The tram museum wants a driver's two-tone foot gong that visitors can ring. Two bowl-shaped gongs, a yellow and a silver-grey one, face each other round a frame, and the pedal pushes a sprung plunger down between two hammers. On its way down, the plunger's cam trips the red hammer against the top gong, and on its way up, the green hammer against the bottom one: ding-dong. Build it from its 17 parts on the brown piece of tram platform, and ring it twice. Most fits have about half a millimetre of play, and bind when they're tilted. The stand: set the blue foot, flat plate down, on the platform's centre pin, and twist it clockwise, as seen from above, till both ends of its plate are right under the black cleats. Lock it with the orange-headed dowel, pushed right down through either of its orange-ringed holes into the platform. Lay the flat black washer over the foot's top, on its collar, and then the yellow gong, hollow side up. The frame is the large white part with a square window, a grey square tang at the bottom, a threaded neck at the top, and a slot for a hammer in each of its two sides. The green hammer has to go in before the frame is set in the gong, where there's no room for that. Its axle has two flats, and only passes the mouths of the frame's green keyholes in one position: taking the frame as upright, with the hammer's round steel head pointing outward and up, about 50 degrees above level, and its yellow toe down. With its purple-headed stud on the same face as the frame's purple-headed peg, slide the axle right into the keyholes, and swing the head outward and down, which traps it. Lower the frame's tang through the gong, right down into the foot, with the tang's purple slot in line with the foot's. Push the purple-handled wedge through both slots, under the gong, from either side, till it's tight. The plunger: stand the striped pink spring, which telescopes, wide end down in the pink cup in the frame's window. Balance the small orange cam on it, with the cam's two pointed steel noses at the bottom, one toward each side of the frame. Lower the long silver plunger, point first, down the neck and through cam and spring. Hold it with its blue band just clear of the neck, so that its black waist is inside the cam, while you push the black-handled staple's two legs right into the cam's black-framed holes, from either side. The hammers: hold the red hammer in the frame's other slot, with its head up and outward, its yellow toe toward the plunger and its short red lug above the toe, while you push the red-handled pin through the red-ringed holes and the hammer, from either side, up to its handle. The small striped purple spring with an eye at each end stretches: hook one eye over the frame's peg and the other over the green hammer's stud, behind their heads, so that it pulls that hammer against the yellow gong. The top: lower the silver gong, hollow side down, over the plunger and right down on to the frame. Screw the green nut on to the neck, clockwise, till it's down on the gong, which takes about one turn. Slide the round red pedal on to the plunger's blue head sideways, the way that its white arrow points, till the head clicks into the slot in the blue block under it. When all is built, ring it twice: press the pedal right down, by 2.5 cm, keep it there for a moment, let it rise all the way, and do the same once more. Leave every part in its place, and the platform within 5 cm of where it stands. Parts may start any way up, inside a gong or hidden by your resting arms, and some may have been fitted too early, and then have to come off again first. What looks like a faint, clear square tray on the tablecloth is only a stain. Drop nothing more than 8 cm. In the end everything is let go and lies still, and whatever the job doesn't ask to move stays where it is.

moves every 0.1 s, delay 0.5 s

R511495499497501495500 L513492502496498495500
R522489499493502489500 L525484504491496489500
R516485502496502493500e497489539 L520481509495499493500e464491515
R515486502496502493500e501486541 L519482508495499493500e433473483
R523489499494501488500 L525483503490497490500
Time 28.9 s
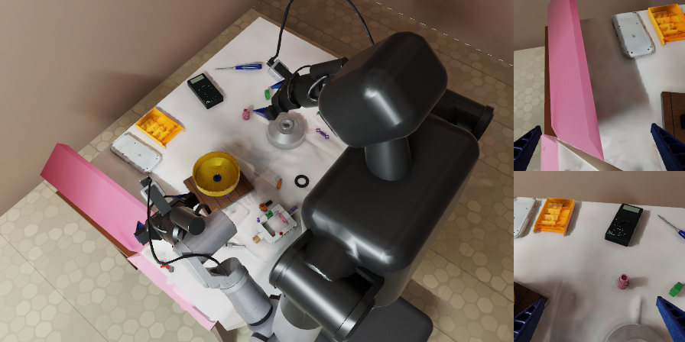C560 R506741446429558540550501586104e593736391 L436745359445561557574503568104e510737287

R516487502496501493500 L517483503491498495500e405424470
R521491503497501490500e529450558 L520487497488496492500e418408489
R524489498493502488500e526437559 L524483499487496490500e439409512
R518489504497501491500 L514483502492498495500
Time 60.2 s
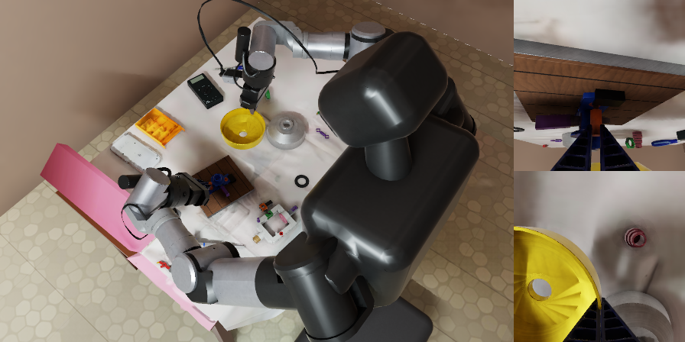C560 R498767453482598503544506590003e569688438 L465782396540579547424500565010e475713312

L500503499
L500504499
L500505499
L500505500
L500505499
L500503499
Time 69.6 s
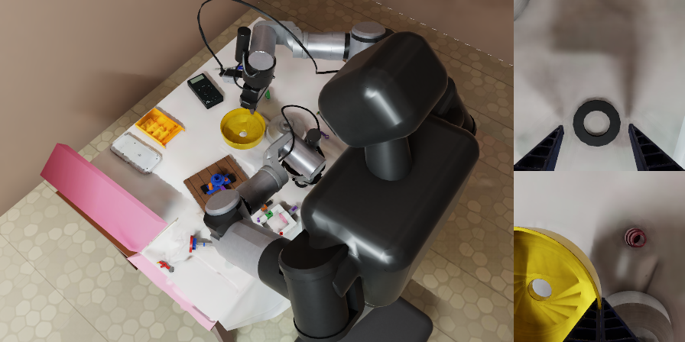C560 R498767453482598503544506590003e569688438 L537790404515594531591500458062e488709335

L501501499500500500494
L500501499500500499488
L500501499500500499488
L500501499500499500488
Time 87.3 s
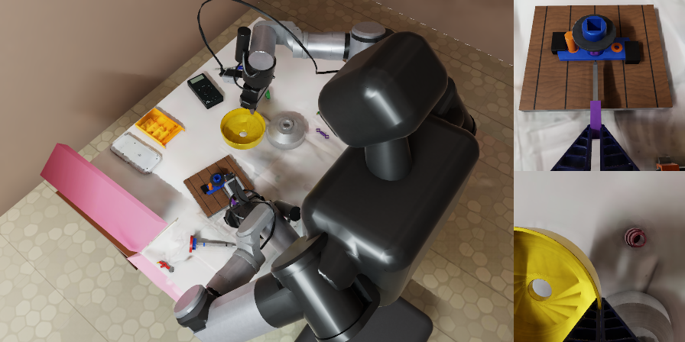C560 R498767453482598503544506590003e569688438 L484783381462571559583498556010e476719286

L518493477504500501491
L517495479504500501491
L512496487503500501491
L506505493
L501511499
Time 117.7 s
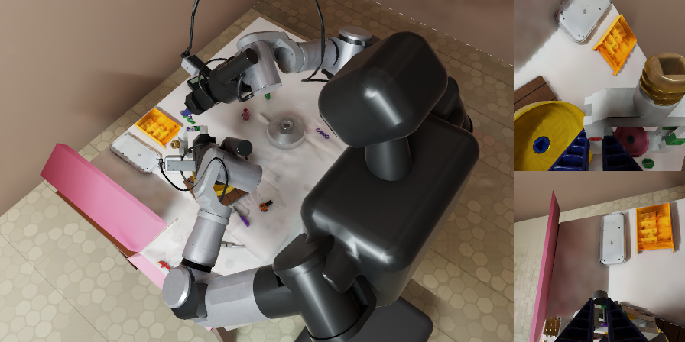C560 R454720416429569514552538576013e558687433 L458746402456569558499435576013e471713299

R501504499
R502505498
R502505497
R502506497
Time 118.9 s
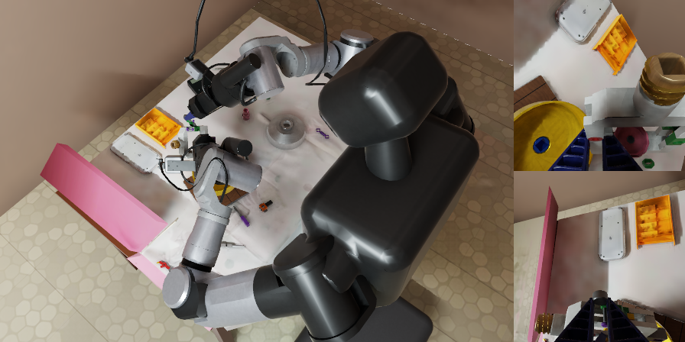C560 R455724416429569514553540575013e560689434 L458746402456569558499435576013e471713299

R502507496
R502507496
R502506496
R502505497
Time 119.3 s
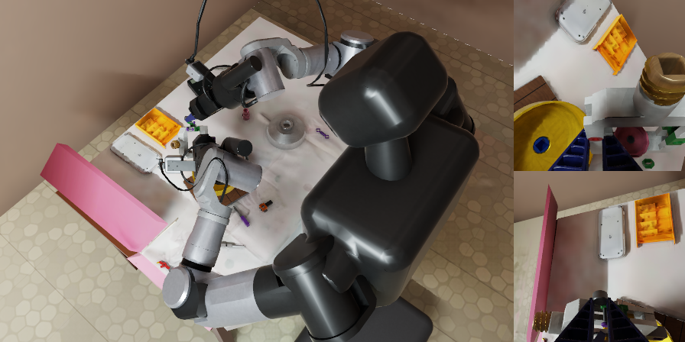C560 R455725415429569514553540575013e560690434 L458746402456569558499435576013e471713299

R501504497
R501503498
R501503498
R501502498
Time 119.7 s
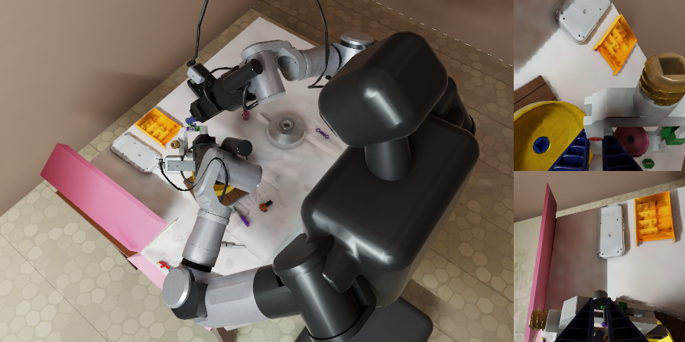C560 R456726415429569514553540575013e561691433 L458746402456569558499435576013e471713299

R501502498
R501502498
R501502498
R501502498
R501502498
R500502499
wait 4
R501501501494503502490
R502500503487506505490
R503499505485507506490
R503499505485507506490
R502499504485508506490
R502499504485508506490
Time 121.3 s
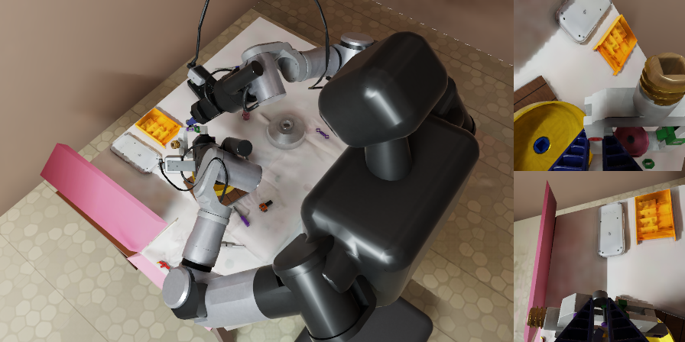C560 R456727414428569513554542573013e563693434 L457746401456569557499435576013e471713299

R503499504486507506490
R503499504485507507490
R503500504485507507490e517521493
R503500504485508506490e515521491
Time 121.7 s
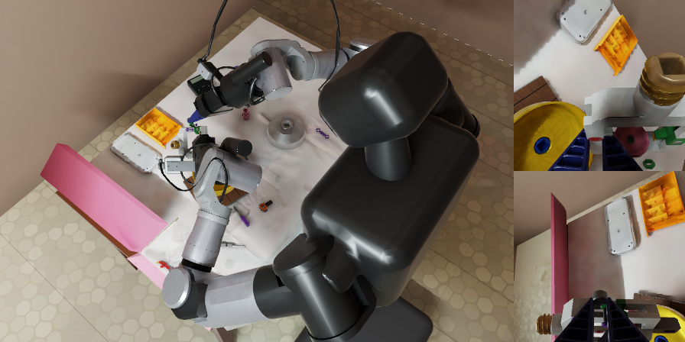C560 R457727416423564506556562555013e569698434 L458746401456569558499435576013e471713299

R503501503485508506490
R502501503486507506490
R503501503486507506490
R503501503485508507490
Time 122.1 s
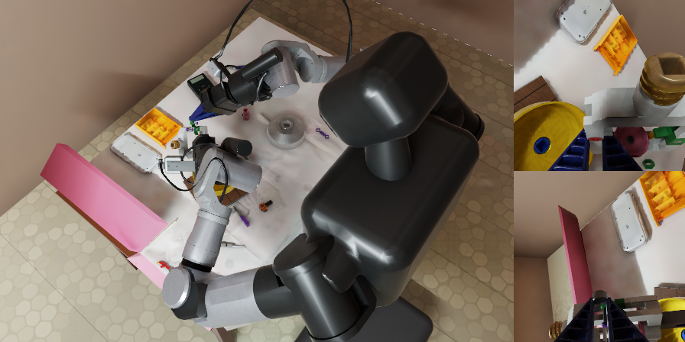C560 R458727418418557502554577534013e576704433 L458746402456569558499435576013e471713299

R503502502485508507490
R503502502485507506490
R502501501492504503490
Re501505495
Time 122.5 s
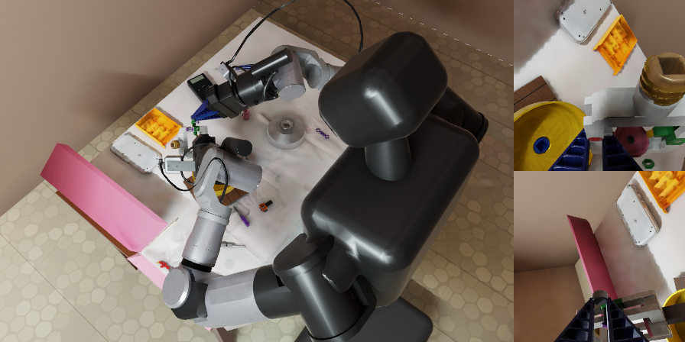C560 R459728419413549500548587507013e583713428 L458746402456568558499435576013e471713299

hold
hold
hold
hold
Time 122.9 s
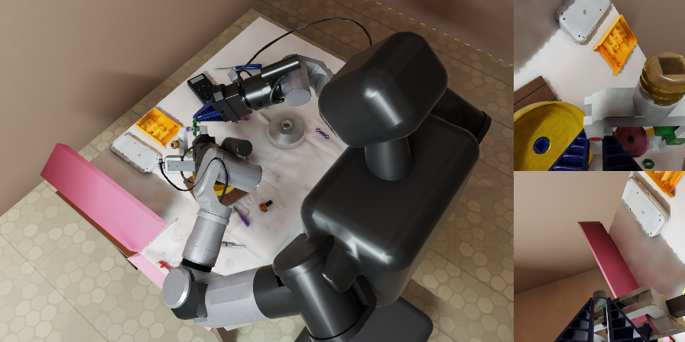C560 R460729420410543500542590490013e587718424 L458746402456569558499435576013e471713299

R500499500500500500514
R500499500500500500508
R500499500500500500505
L499501498
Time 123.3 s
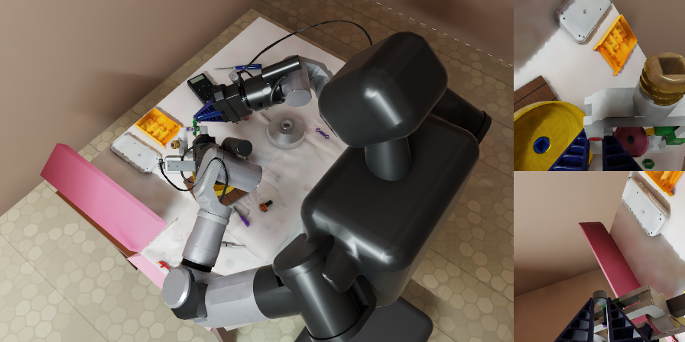C560 R460729420410543500542590490013e587719423 L458746402456569558499435576013e471713299

L499501499
L499501499
R514495501 L499501497497504505490
R528490500 L501501496495508510490
R520494500 L501501497497506507490
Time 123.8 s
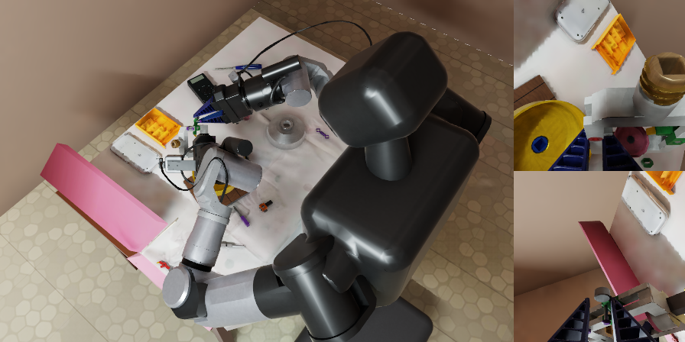C560 R460729420410543500542590490021e588719423 L458745402456568558499435576013e471713299

R517506492503494499500 L502501498497505506490
R523516485505489497500 L501502497496507509490
R524519485505490496500 L502502497496507509490
R521519483505490497500e517497501 L501501497496507508490
R521521481505489497500e516497500 L502500497496507509490
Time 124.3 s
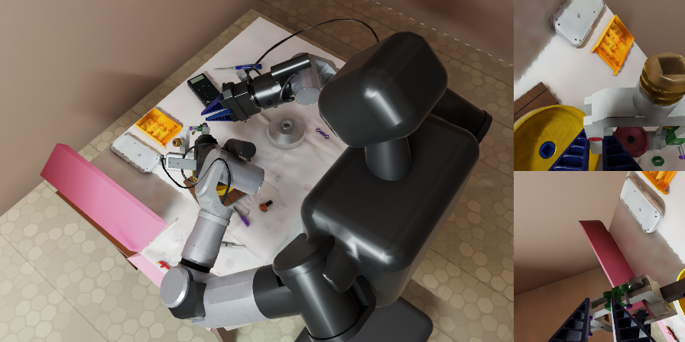C560 R467726419409542500542590490021e594718425 L458745401454566559510438578013e470712298

R521521483504490496500 L501501497496506509490
R521521483505490496500 L502502497495507508490
R521522482506489497500 L501501497495508509490
R520522482505489497500 L501500497496507508490
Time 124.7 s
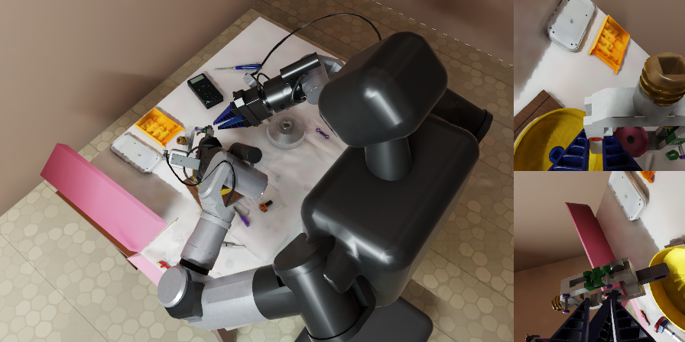C560 R475733413412547489546589504021e601715427 L459745401452564561526444579013e469711297

R519524484504489497500 L502501497496507508490e500500496
R519527484505489496500 L501501497496507509490e500500496
R518527487505491496500 L502503496496507508490
R511530492505490496500e497504497 L502503496496507509490
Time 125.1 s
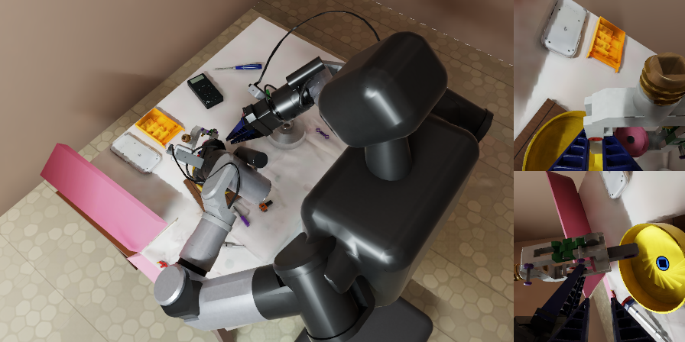C560 R484741405417552479549585519021e606713427 L460745400451561562541453578013e468709297

R505536498505489496500e489507497 L502501497496507509490
R502534499504490496500 L503502497496507508490
R501519500502495497500 L501501497496508510490
R500506500 L502503497494510512490
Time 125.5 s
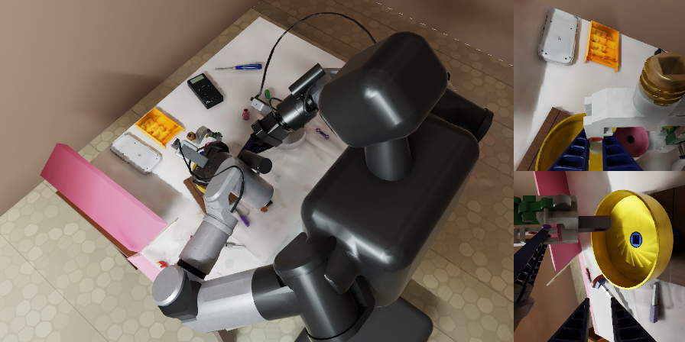C560 R492752398425558470548580535021e608712428 L460745399450557565556464575013e467708295

L502504497494511513490
L501504497494511513490
L501510496494509511490
L502513497496508510490
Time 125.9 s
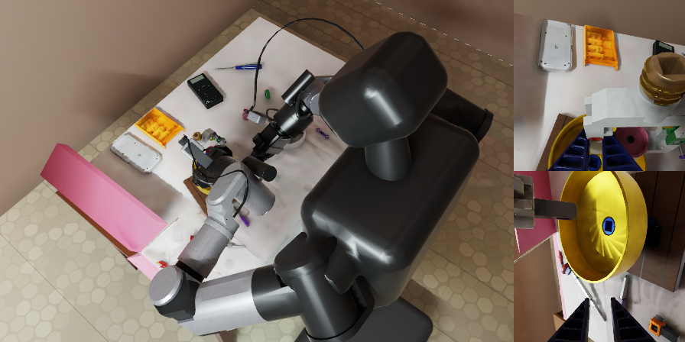C560 R493762397431563465547576544021e605713428 L461745398450554567567475570013e465706294

L500517496497504506490e505508494
L498518496
L499514498
L498510498
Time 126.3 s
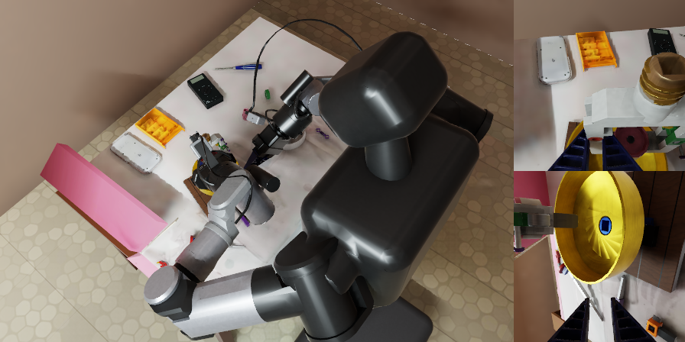C560 R493763397431563465547576544021e605713428 L462746398451550571580494559013e464705292

L499510497
L499509498
L499510498
L499509498
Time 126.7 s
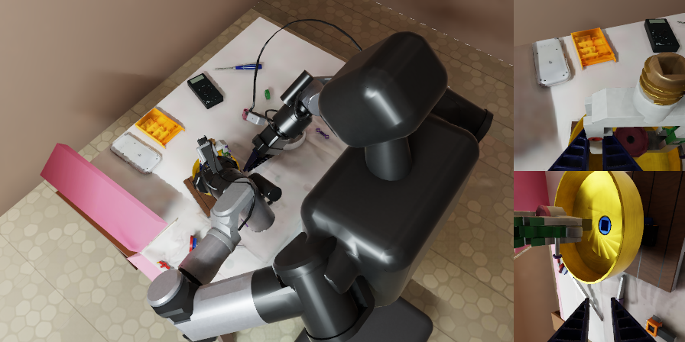C560 R493763397431563464547576544021e605713428 L463752398451549572583500556013e465706291

L499508498
L499506498
L499504497
L499503498
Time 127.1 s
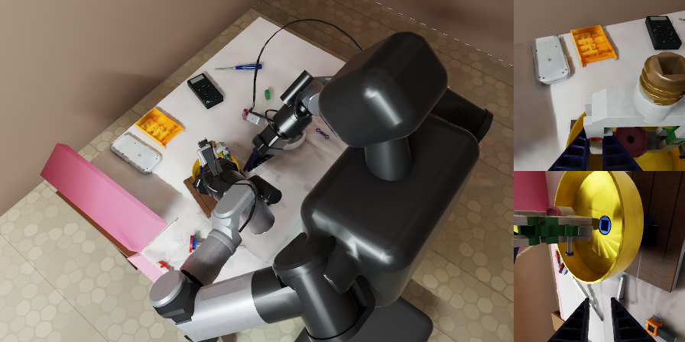C560 R493763397431563464547576544021e605713428 L463754398451549572583499556013e466707291

L498503498
L498503498
L499503498
L499503498
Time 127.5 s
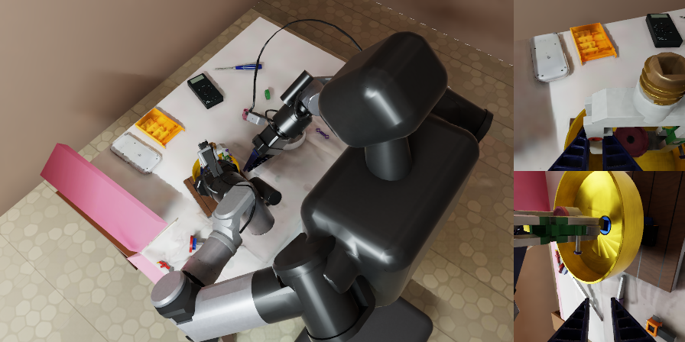C560 R493763397431563464547576544021e605713428 L463755398451549572583499556013e467708291

L499502498
L498502497
L498503497
L499503498
L499502498
L499502498
L499502498
L499502498
L499502498
L499502498
L499502499
hold
hold
L500502498
L500503497
L499502498
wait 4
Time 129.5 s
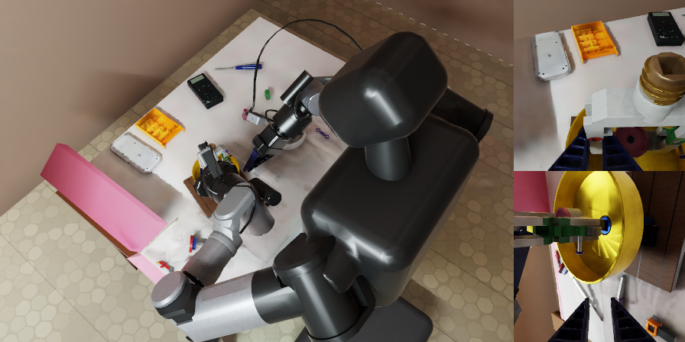C560 R493763397431563464547576544021e605713428 L462757397451550572582500557013e467708290

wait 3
L500502500
L500503500
L501504500
L502504500
L501504500
L501504500
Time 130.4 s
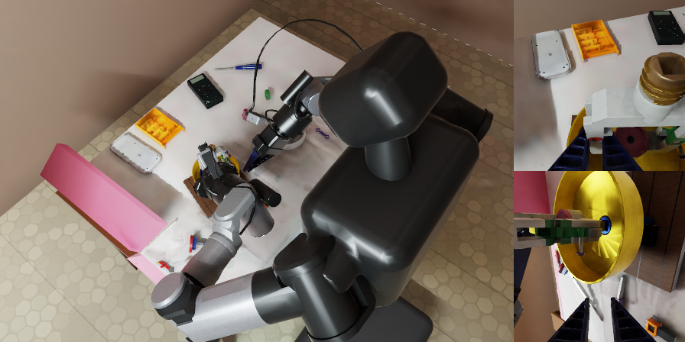C560 R493763397431563464547576544021e605713428 L462757397451549572582500557013e467708290

L501505500
L501507500
L500507499
L500506499
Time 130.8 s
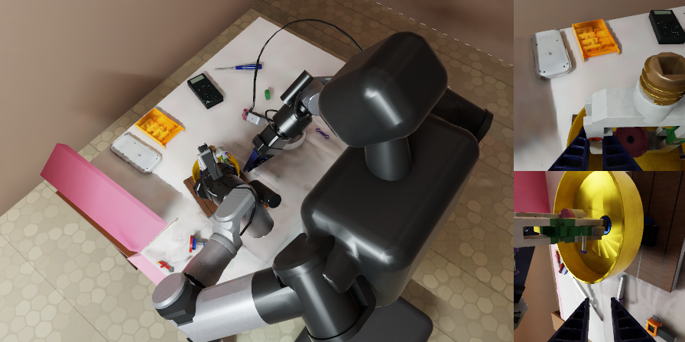C560 R493763397431563464547576544021e605713428 L462758397451549572582500557013e467709290

L500507500
L500507500
L500506500
L500506500
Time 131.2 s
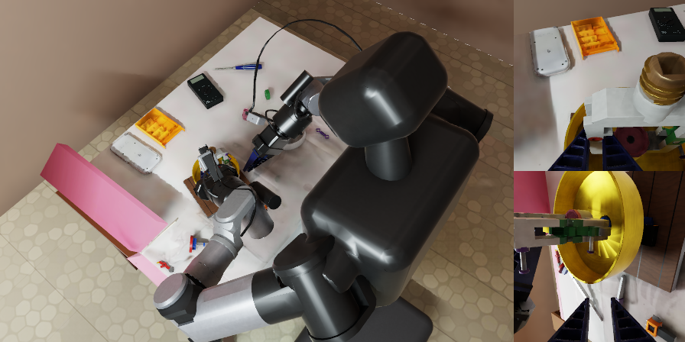C560 R493763397431563464547576544021e605713428 L462760397451549572583500556013e468710290

L500506500
L500506500
L500506500
L500506499
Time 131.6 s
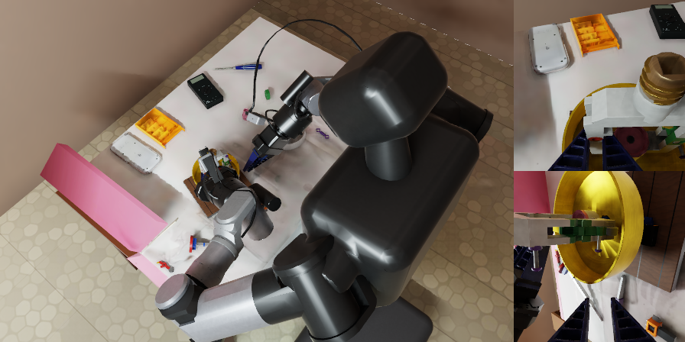C560 R493763397431563464547576544021e605713428 L462762397451549572583500556013e468711290

L500506499
L500507500
L500507500
L500504500
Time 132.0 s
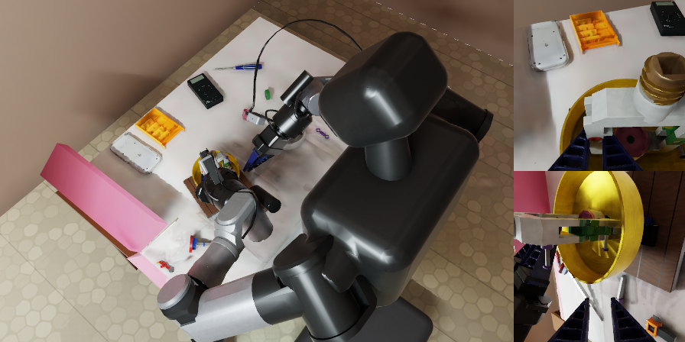C560 R493763397431563464547576544021e605713428 L462765397451549572583500556013e469712290

hold
hold
hold
hold
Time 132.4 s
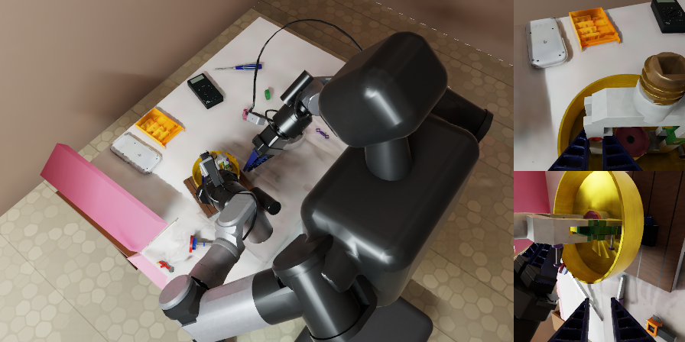C560 R493763397431563464547576544021e605713428 L462767397451549572583500556013e470712290

hold
hold
hold
L500501499499500500514
L500501499499500500514
L500501499500500500511
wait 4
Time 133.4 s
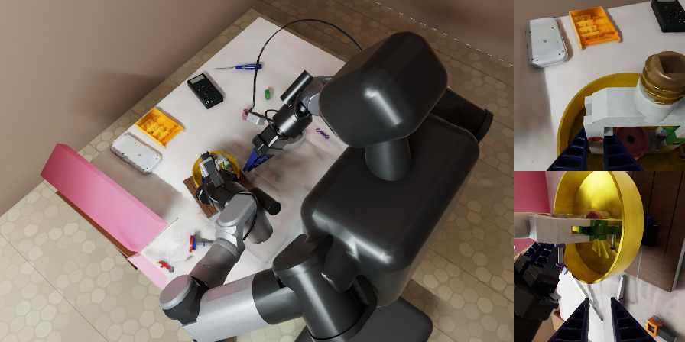C560 R493763397431563464547576544021e605713428 L462767397451550572582500557024e470713290

R502499501494504498500 L508494489
R504498501488509495500 L516487479
R505500503488509495500 L524486477498501499500
R504500502490507496500 L527488477497502497500
R504500503491507496500 L528488478497502496500
R504499502491507496500 L527498478496502497500
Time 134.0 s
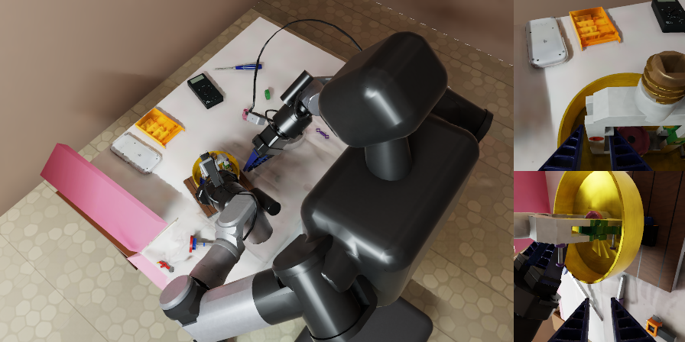C560 R493762397431562463549577540021e605713427 L463766395450549572582500557025e470712288

R504500502490507496500 L528507478496503497500e510509485
R504500502490506496500 L526511478496502497500e512510484
R504500503491507496500 L521518482497501496500
R504500502491507496500 L520525485497502496500
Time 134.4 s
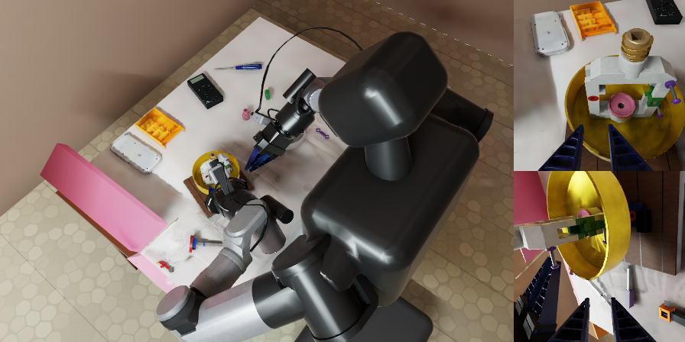C560 R495762397431561461557579521021e607714426 L472761385453553570583500556025e470712283

R504500501491506496500 L517528485496502497500
R502500502495504497500 L510518491497501498500
R502500502496503498500 L508514493
R503500501495503498500 L509515493498501499500
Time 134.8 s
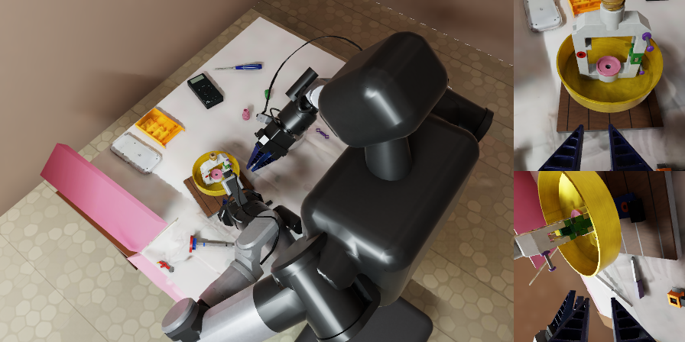C560 R496762398430559460563577504021e609714425 L482765377457559569585499553025e473714278

R503501502495504498500 L510517492497501498500
R503501501496503498500 L507512495
R502500501497502498500 L506510496499501499500
R501500501497502499500 L505509496
